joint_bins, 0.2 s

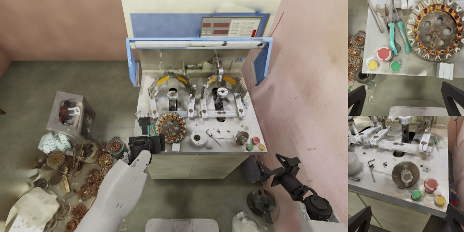R joints 39 -14 -15 114 -11 -8 25, 382 -332 135, 88 28 -38, 30 -95 0, 89. L joints -12 20 -19 -121 64 54 -59, 450 161 161, 55 1 -84, 6 -100 3, 89. Torso joints -135. Base. Head 0 58. Camera 160 60 831, 53 0 -85, 0 -100 0

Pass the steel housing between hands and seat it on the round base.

128 128 128 128 128 128 128 252 128 128 128 128 128 128 128 253 128 136 129 128 128 128
